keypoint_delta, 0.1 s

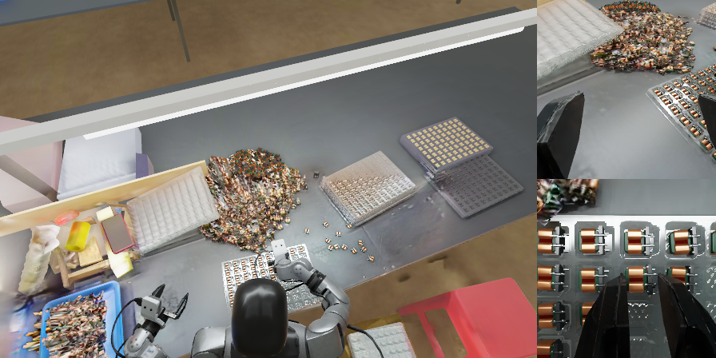R 32 1110 394, -11 87 49, 97 -1 24, 20. L -298 952 243, 34 25 91, 94 -9 -33, 80. Camera 1133, -1 82 57, 100 1 0

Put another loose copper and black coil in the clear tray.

R500502499488500495511500501 L500500500
